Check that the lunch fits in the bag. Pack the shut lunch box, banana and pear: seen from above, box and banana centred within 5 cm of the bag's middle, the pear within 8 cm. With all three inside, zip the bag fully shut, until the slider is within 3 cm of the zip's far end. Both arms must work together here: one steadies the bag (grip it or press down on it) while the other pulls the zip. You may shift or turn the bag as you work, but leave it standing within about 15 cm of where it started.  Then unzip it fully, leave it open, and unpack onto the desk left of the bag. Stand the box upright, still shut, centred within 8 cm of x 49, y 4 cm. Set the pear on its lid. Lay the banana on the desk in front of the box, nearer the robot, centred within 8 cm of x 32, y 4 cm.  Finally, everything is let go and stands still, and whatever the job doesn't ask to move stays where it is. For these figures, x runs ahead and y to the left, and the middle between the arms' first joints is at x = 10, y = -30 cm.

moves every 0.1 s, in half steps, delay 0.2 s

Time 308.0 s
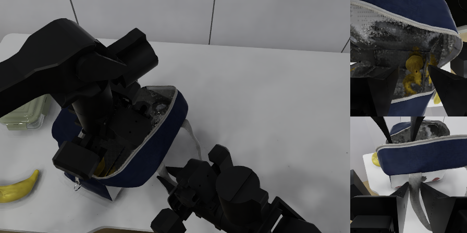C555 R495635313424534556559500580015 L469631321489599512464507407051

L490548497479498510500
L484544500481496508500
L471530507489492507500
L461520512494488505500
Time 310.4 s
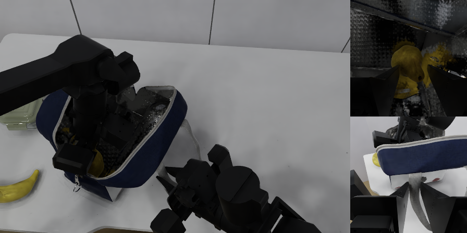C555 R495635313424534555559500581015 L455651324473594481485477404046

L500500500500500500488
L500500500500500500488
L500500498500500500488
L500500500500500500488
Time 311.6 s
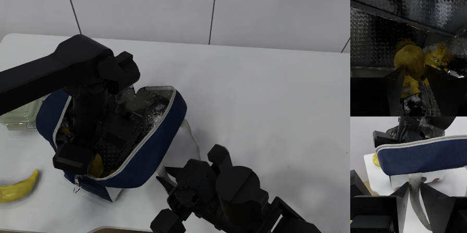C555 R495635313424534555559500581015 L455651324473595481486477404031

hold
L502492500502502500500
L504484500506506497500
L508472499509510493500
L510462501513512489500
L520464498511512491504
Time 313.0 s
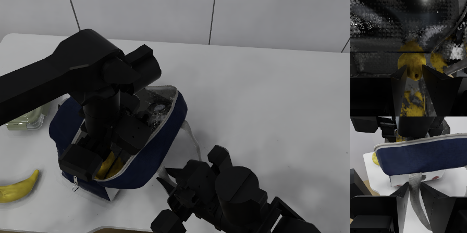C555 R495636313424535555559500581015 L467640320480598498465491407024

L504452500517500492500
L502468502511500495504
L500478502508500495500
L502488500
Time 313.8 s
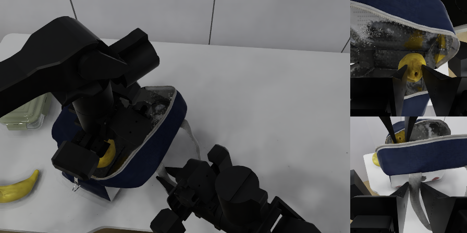C555 R495635313424534555559501581015 L469629320487599511464506407022

L502482498506500495500
L508466497511502491500
L513442492518504484500
L515428492524502479500
L513418494526502477500
L511414495526504477500
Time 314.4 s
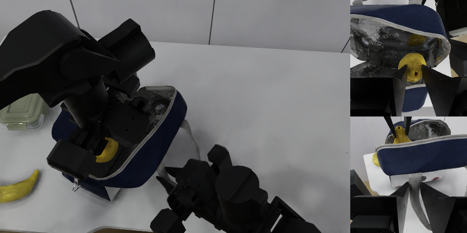C555 R495635313424534555559501581015 L471622319495598519463516409022

L508408497526504477500
L506402497527504475500
L495414507524498477500
L482428516518492480500
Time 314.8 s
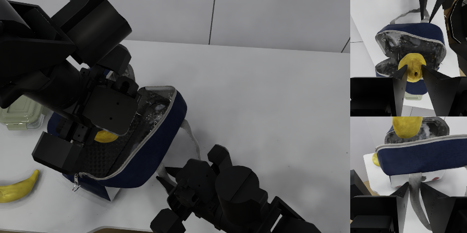C555 R495635313424534555559501581015 L474605319511593536465538414022

R494496503 L456460539508476483500
R490492505 L436484555500466484500
R479478510 L419502567492458485500
R471472513 L413508570490456485500
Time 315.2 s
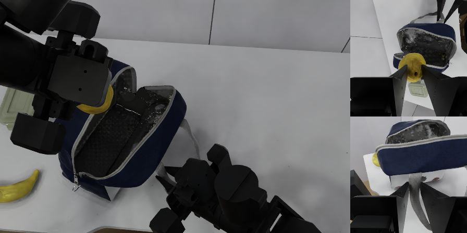C555 R495635313424534555559501581015 L468594325518586547479550416022

R466468516 L411512572489456487500
R466472518 L414512574489456487500
R464476520 L414512574489454487500
R462478520 L411510572490454485500
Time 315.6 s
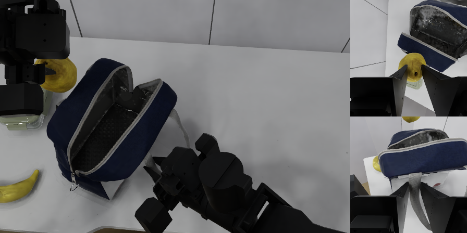C555 R489630316424534555559500581015 L452595339512588546511545411022

R462482518 L413518572488456485500
R460482521 L417522570489458487500
R471490513500500500525 L421538567487462489500
R485496508500500500525 L424550563487466487500
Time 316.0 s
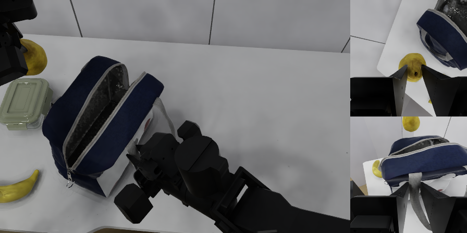C555 R481626320424534555559500581015 L435598355507590542542536417022

R496500502500500500523 L428560560485468488500
L430564560485470490500
L443566549485476492500
L456568537483482492500
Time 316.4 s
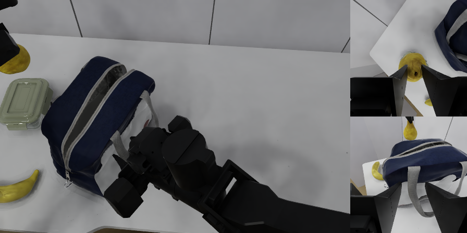C555 R478625321424534555559500581041 L420609368504594534564523427022

R517492486 L476564521483490494500
R535486474 L491564507481496496500
R548482462 L500554500484500498500
R552478458 L500546500486502500500
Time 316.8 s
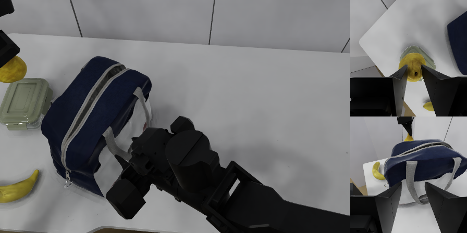C555 R480624319424534555559500581040 L413622374505597523573512432022

R546480463 L500532500492502501500
R541484469 L502522498494500499500
R528490479 L502510498
R519492486
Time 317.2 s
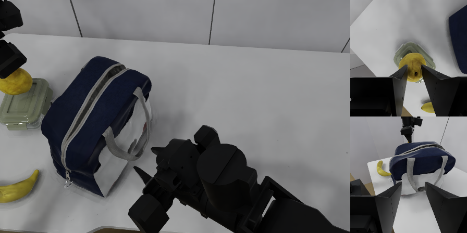C555 R488620313424534555559500581040 L413630374506599515572506431022

R509496493
R504500498
hold
hold
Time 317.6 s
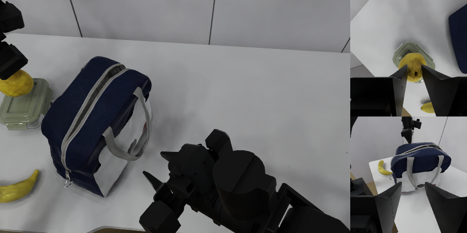C555 R493618310424534555559500581040 L413631374506599514572505431022

hold
L500504500
L500506502
L500506500
L500506500
L500508500500502502500
L500508500
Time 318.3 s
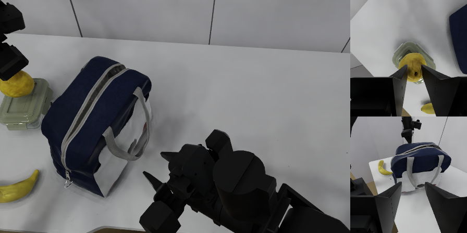C555 R493618310424534555559500581040 L413632374506599513572505431022

L500508500
L500506500
L500506500
L500506500
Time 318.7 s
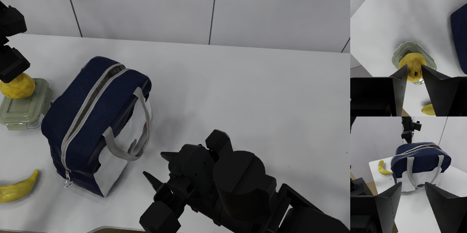C555 R493618310424534555559500581040 L413633374506599513572505431022

L498508500
L500510500
L500506500
L500506498
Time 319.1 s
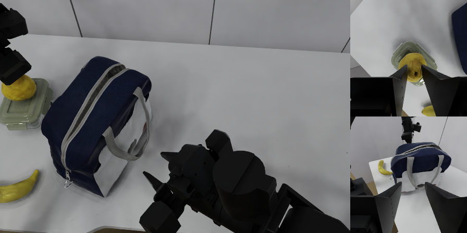C555 R493618310424534555559500581040 L413635374506599513572505431022

L498508498
L500510498
L500500500
L500500500
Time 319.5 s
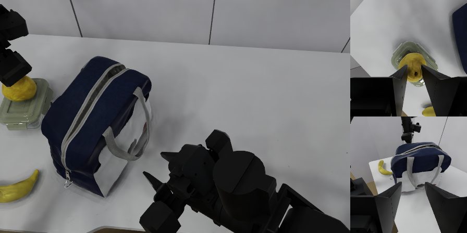C555 R493618310424534555559500581040 L413636374506599514572506431022

hold
hold
hold
L500502500500500500540
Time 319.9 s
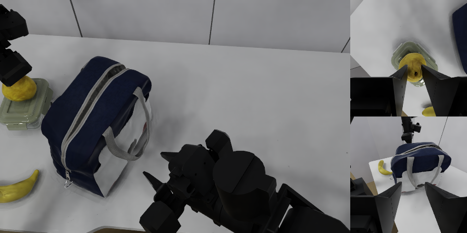C555 R493618310424534555559500581040 L413636374506599514572506431022

L498502498500500500540
L500502500500500500540
L500500500502500500521
L500498500502500500506
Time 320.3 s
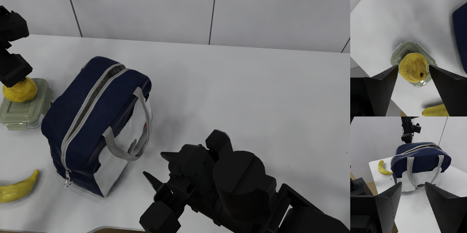C555 R493618310424534555559500581040 L413637374506599514572505431062

hold
L500496502
L502496502
hold
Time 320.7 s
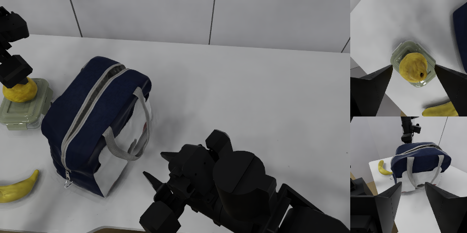C555 R493618310424534555559500581040 L413637374506599514572506431075

hold
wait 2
L500494498
L498488498
L495470494502498500500
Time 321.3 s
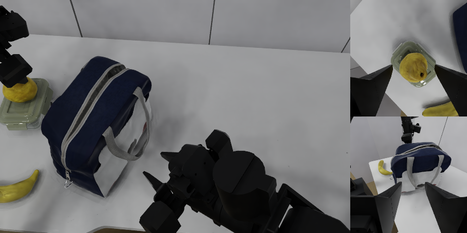C555 R493618310424534555559500581040 L413636374506599514572506431075

L495452490504500500500
L495438489510500501500
L493428489514498502500
L495422489520498502500
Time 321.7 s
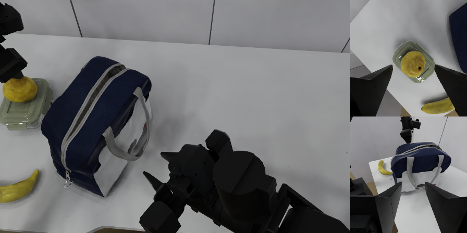C555 R493618310424534555559500581040 L413630373506599516572507431075

L492416487522496502500
L493428489520496502500
L495440490518498500500
L497460494512500501500
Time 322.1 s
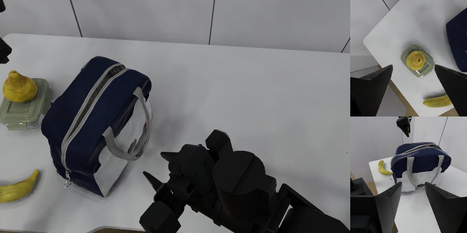C555 R493618310424534555559500581040 L411615371504596529573517433075

L498472496508500501500
L498486498
L500494498
hold
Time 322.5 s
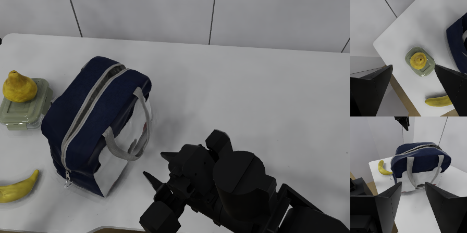C555 R493618310424534555559500581040 L411608370504593536573522435075

hold
hold
hold
hold
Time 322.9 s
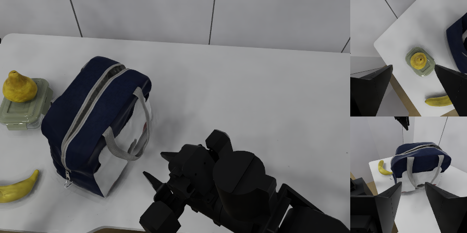C555 R493618310424534555559500581040 L411607370504593536573522436075

hold
hold
hold
hold
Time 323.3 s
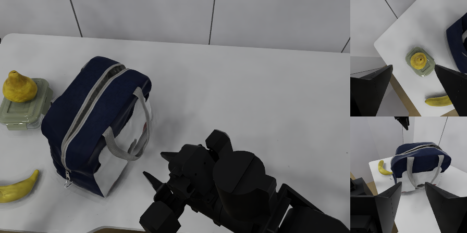C555 R493618310424534555559500581040 L411607370504593536573522436075

hold
hold
hold
hold
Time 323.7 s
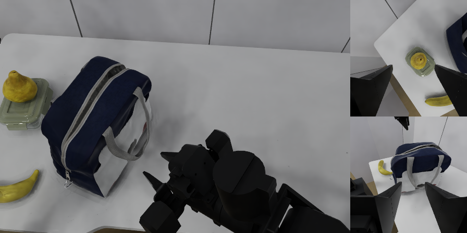C555 R493618310424534555559500581040 L411607370504593536573522436075

done
